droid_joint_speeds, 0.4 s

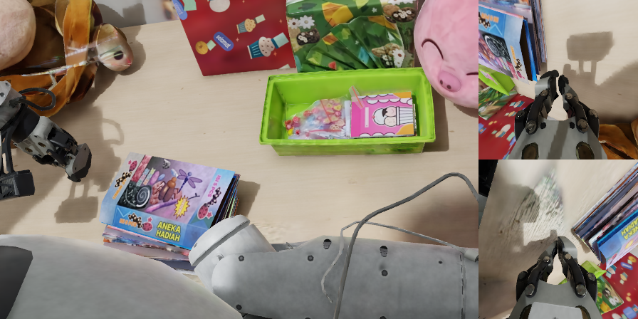R joints -36 -56 0 -123 -75 -42 69, 253 6 33, 25 31 -92, 64 66 40, 0. L joints 15 -34 -4 -74 158 -5 68, 429 302 69, -7 -41 -91, 3 91 -41, 0. Camera 4 -212 741, 53 28 -80, 16 -96 -24

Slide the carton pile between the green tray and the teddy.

[-0.18, -0.45, -0.08, 0.12, 0.08, 0.65, 0.54, 1.00, -0.28, -0.36, 0.19, 0.31, 0.06, -0.18, 0.13, 1.00]
